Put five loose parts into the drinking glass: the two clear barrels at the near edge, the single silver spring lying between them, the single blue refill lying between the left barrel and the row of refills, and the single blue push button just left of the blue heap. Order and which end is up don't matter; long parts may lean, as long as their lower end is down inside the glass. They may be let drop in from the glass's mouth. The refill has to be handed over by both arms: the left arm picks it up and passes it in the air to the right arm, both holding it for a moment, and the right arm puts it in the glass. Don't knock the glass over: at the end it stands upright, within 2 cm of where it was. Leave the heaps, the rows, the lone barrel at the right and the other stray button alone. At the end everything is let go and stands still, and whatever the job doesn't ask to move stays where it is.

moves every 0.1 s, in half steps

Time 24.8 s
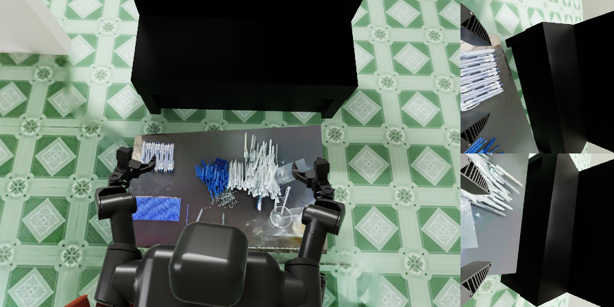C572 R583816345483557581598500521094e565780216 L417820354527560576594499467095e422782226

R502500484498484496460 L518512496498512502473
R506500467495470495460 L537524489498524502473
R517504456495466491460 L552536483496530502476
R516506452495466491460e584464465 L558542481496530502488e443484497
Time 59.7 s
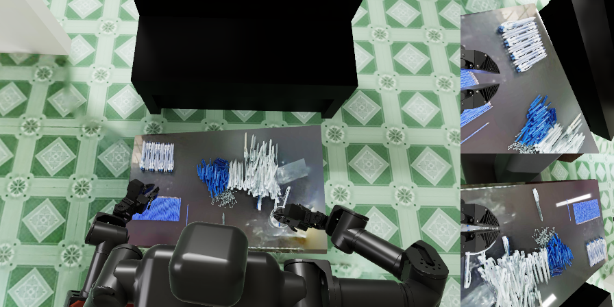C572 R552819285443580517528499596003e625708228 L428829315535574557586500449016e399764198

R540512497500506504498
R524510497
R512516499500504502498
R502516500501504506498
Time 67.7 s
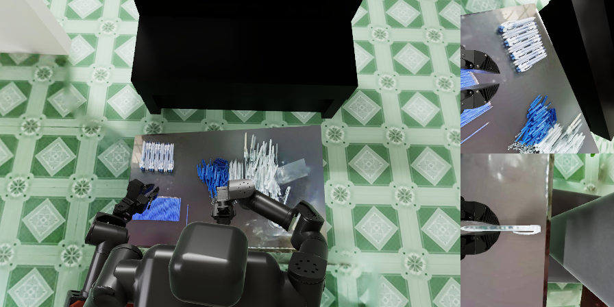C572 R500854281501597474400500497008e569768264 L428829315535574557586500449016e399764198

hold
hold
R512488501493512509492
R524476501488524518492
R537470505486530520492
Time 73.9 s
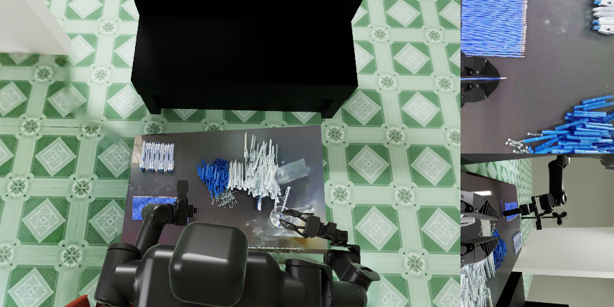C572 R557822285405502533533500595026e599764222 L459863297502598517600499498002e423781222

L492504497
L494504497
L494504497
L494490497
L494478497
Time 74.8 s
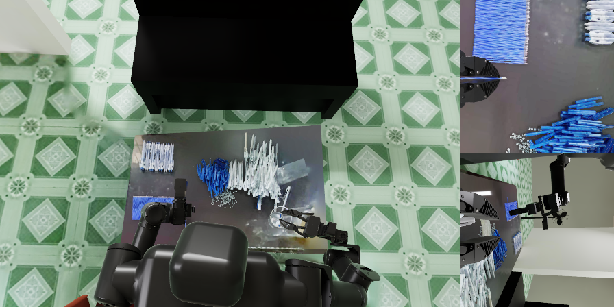C572 R557822285405502533533500595026e600763222 L458855296500599517600500499002e420781221

hold
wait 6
R492480501496506497495 L516476500511510491499
R484462502491510495495 L530450500522520483499
R469468490490506497500 L536438498524522485499
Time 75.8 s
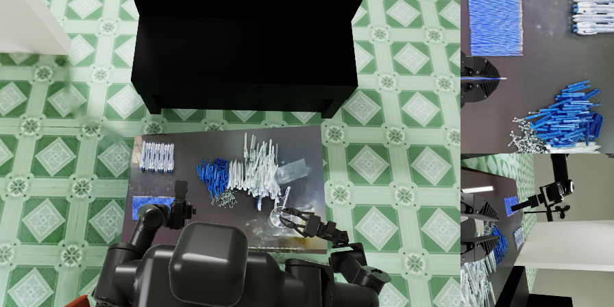C572 R556818287408506538538502592023e607756219 L462848297509596526599493490001e415779218

R446486491490504499500 L544440495521520487499e442476485
R449494492492504499500 L542448495517516488499e453480492
R455492495494504499500 L544452495517516488499
R453492496492504499500 L552452496518518486499
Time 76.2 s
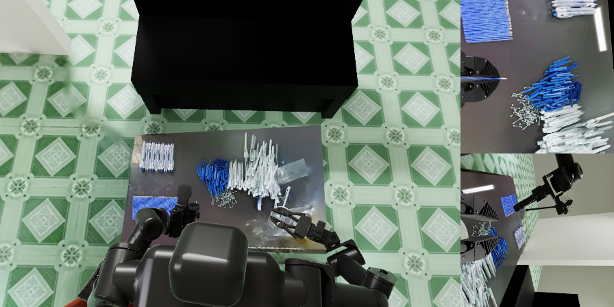C572 R547817287409509541542506591022e611751217 L470839297520591536597487479001e407776216

R455492495492504499500 L550456496519516488499
R455492495492506497500 L552458496521518487499
R453494496490508497500 L562458492524522483499
R467494494494504499500 L539474491515516488499
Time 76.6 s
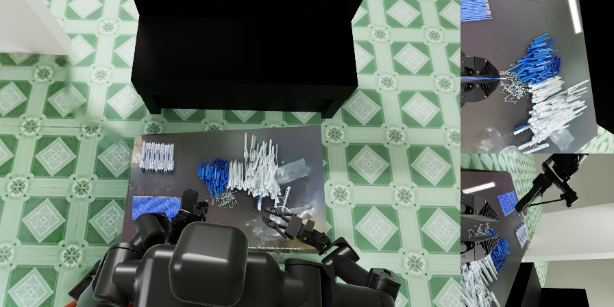C572 R539816288412514546547511588022e613747217 L481830297535582546591482464001e400772215

R473494493494504499500 L541480489515516488499
R473498497489508495500 L554472497522520483499
R471494494487508496500 L567468490524524481499
R475494493490508497500 L565470490526524483499
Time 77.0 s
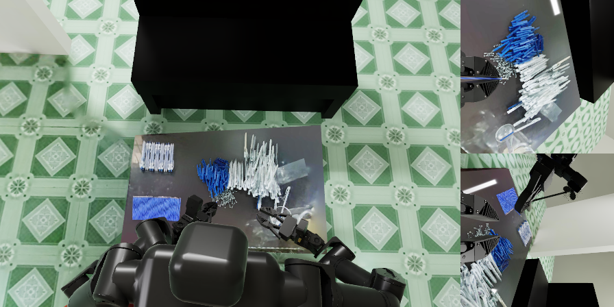C572 R534816288416520550553515583022e616743216 L493823296552568552582478447001e395769216

R485496494494504499500e503492490 L565470492526524483499
R493498493 L565472490524524483499
L565470492526524481499e503504506
R498498496 L564472492526524481499e509508507
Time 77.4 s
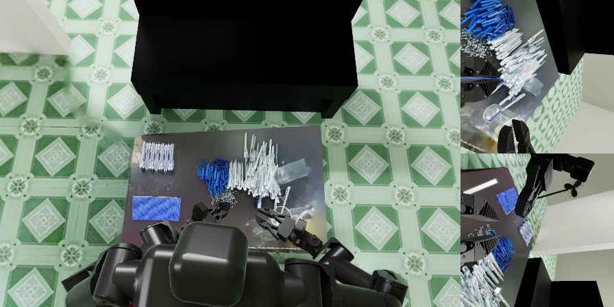C572 R533816287416521551554516583022e616742215 L507816294569549553568480430001e393768218

R498498496 L564474494526524483499
R498498498 L560474497524522485499
L538484499515514490499
L530488498513512490499
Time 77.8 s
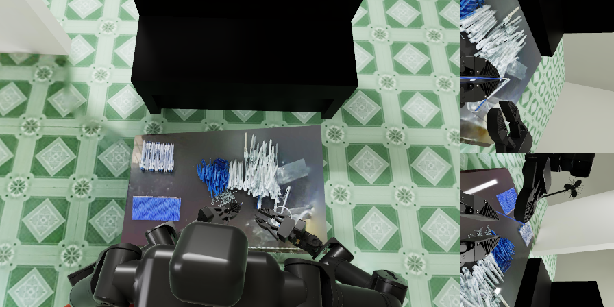C572 R532816287416521550554517583022e616742215 L516811293579535550557484420001e395770220

L532486500517514488499
L532488498517514490499
L518494500509508495499
L514494500511510493499
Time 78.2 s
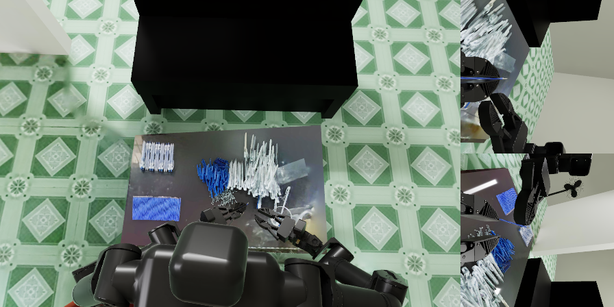C572 R532815287416521550554517583022e616742215 L522808293586523545548488413001e398772223

L516492500515512490499
L514498502513512492499
L514498500511510493499
L514496502515512490499
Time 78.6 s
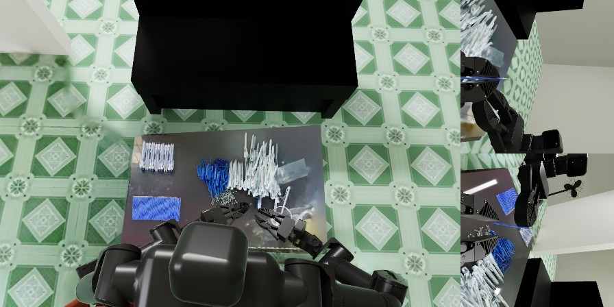C572 R532815287416521550554517583022e616742215 L525806292591513539540494409001e400774225

L516496500519516488499
L510498503519516490499
L504502503509508495499
L502504504e508504497
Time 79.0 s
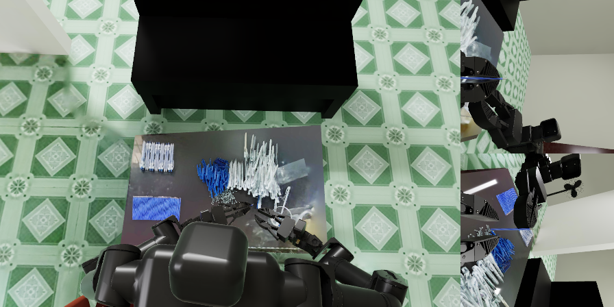C572 R532815287416521550554517583022e616742215 L527805292594504533533500406001e403775229

hold
hold
L498504502
hold
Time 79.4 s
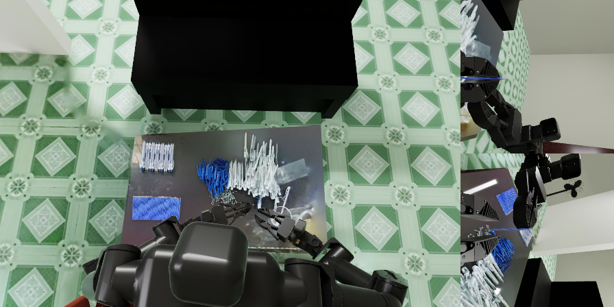C572 R532815287416521550554517583022e616742215 L527805292594503533533500405001e403776228

hold
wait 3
R487504508
R476506515
R476504519
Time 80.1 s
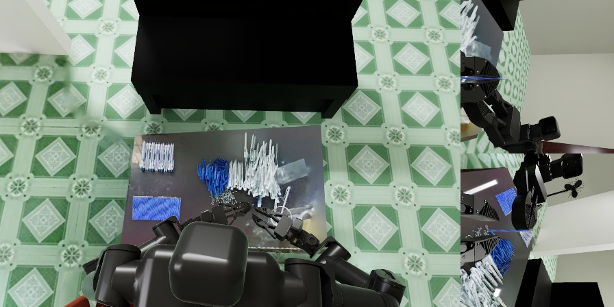C572 R529816288416521550554517583022e615744215 L527806292594503533533500405001e403776228

R482502516
R486504514
R485502512
R487504510
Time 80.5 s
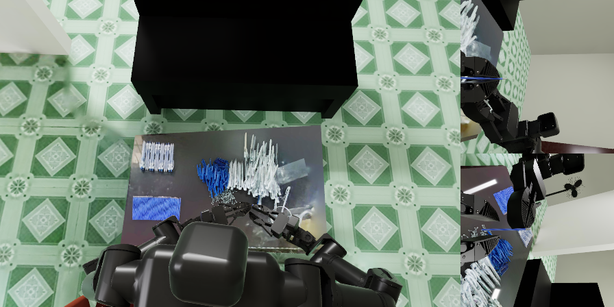C572 R526817291416521550554517583022e614746216 L527806292594503533533500405001e403776228

R489504509
R489504509
R491504507
R495502505500502500477
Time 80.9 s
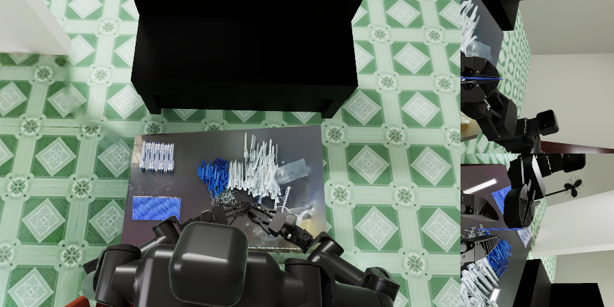C572 R524817292416521550554516583019e613748216 L527806292594503533533500405001e403776228

R498502502500502500477
R498502500500500500485
hold
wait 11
L500498500500500500517
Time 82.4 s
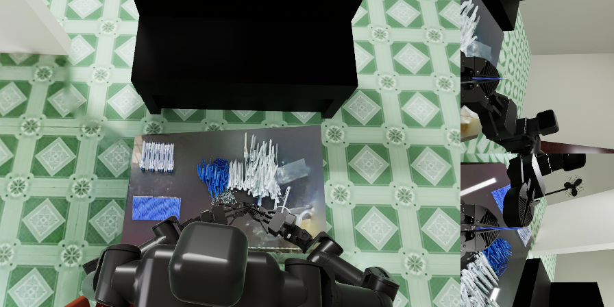C572 R524818293416521551554516582002e613748216 L527806293594504533533500406002e403776228

L498498500500500500517
R520498496501496496499 L479498493500500500514
R544496495503492492499 L458500487500500500506
R564496494502490488499 L442500485
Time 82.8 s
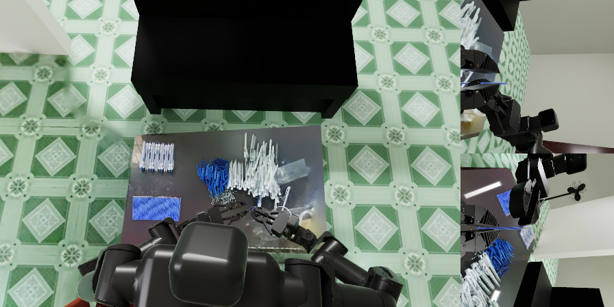C572 R528817290415523546550514585002e615745217 L522805291594503533533500405017e399773227

R572498493502492488499 L438496484
R574496493504492487499 L436496484
R571498491502490488499 L438496484
R572498493502490488499 L438494486
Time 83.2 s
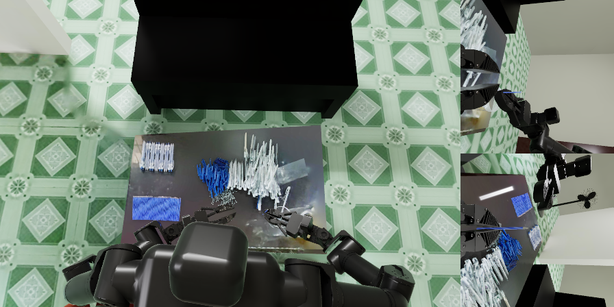C572 R541817287413530540544509589002e619737218 L510804287594503533533500405017e390767224

R574498493504490487499 L438494488
R572498493504492487499 L446494491
R566500496503492490499 L457496493
R546500498503494494499 L473496495
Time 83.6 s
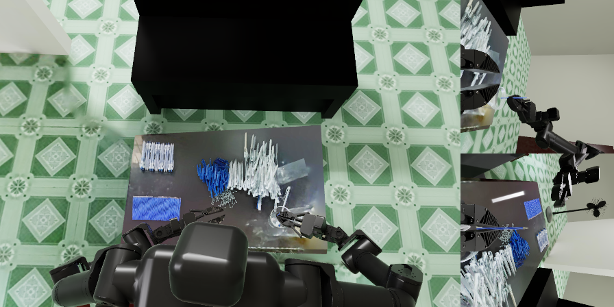C572 R553817285413535534538505592002e621732219 L500803285594503533533500405017e384762224

R531512504503496492499 L477496497e489488489
R523520503503494492499 L480496498e491488489
R519520506503496494499 L480498500
R511518507503498496499 L484498500
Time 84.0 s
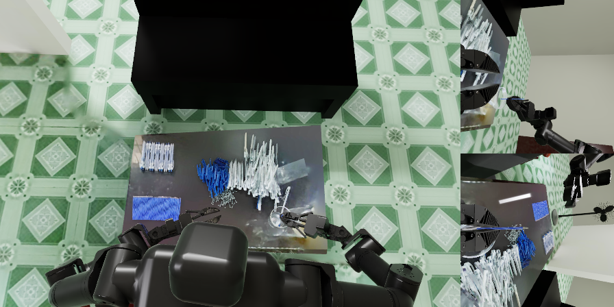C572 R557821284413539531534502594002e620734220 L497802285594503533533500405017e382760222

R505514507503498496499 L488498498
R505512507 L490498499
R507510507502500498499 L490498499
R505510505 L492500501
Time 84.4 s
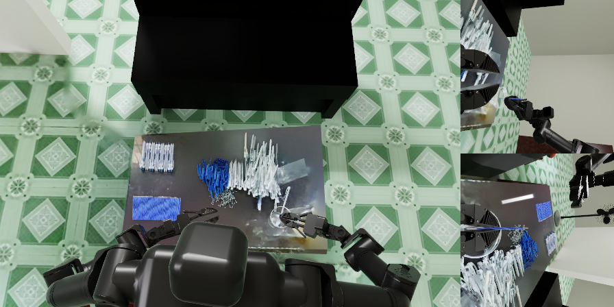C572 R557824284413540530533501594002e620736220 L495802284595503533533500405017e381759222

R505510507 L496500500
R505510507
R505504507502500500514
R503500506502500500514
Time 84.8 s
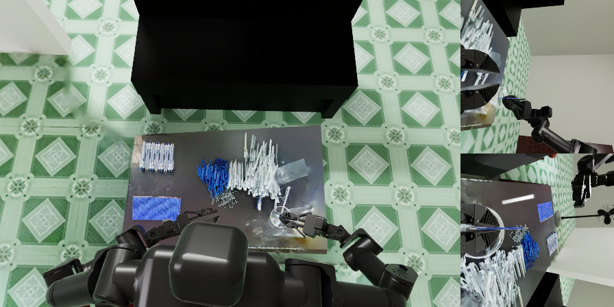C572 R557826284413540529532501595006e619738220 L495802284595503532533500405017e381759222

R503498506502502500512
R505498505500502500505
R505496505
R503496506
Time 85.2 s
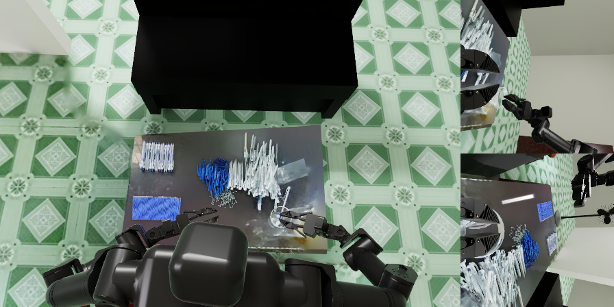C572 R557826284413540530533501595014e618738220 L495802284594503533533500405017e381759222

R502498504
R502498504
hold
hold
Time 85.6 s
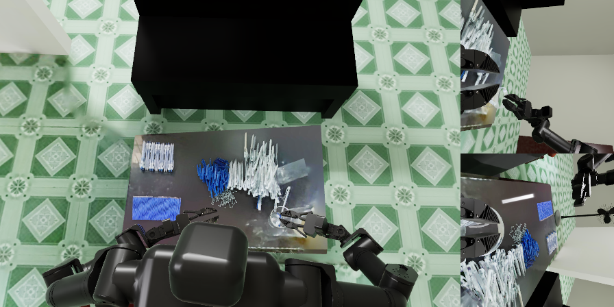C572 R558826285413540530533500594014e619738220 L495802285594503533533500405017e381758222

hold
hold
R508474497
R513446494
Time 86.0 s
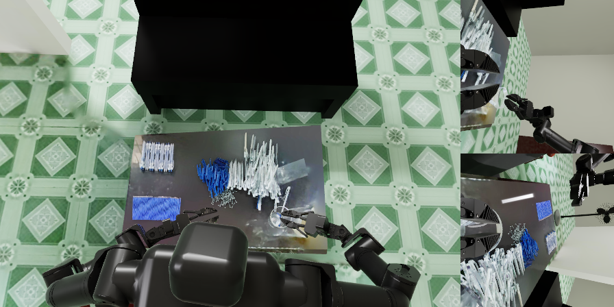C572 R559822285414540530533500594014e620735220 L495802285594503533533500405017e381758222

R533442486
R544448478
R553460475
R553464475
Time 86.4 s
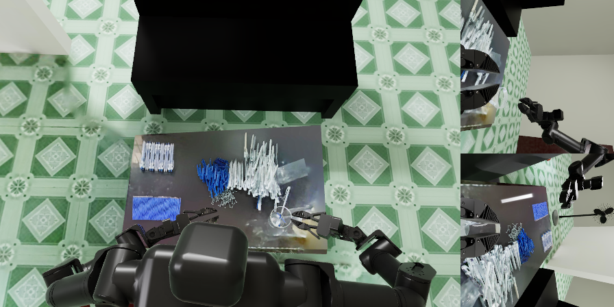C572 R568811282413539530533500594014e624723221 L495802285594503533533500405017e381758222

R551470475
R548472478
R526486485
R509500491
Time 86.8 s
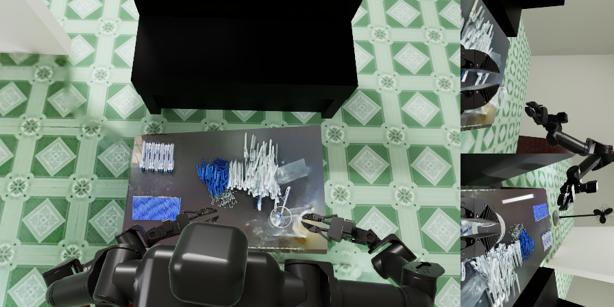C572 R575806279414540530533500594014e625718222 L495802285594503533533500405017e381758222

R499502494
R499502494
R500502496
R500502496
hold
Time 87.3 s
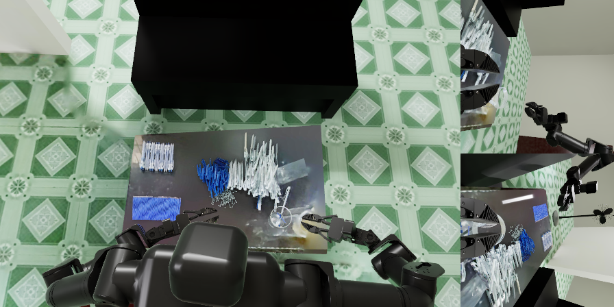C572 R575807279413540530533500594014e625718222 L495802285594503533533500405017e381758222

hold
hold
hold
hold
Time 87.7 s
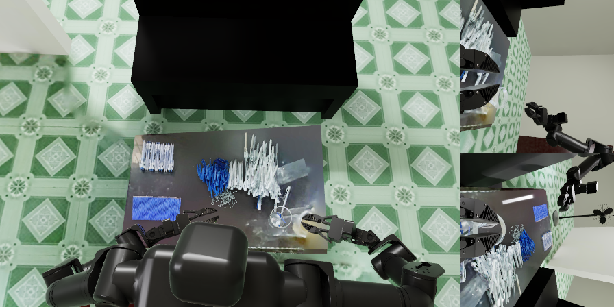C572 R575807279413540530533500594014e625718222 L495802285594503533533500405017e381758222

hold
hold
hold
hold
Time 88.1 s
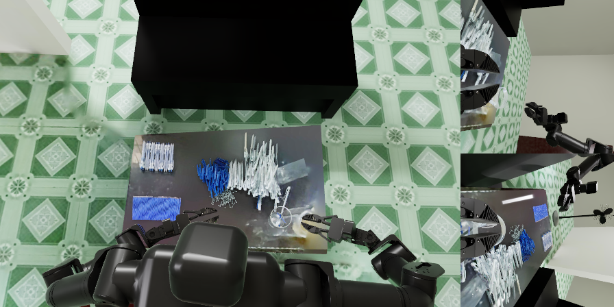C572 R575807279413540530533500594014e625718222 L495802285594503533533500405017e381758222

hold
hold
hold
hold
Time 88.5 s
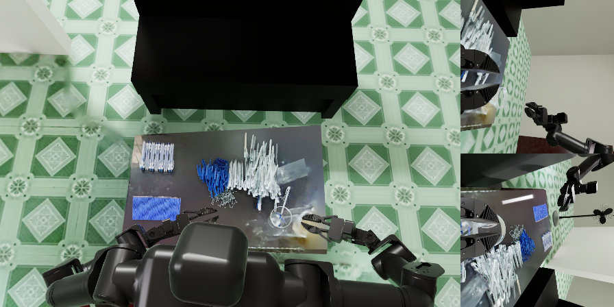C572 R575807279413540530533500594014e625718221 L495802285594503533533500405017e381758222

done
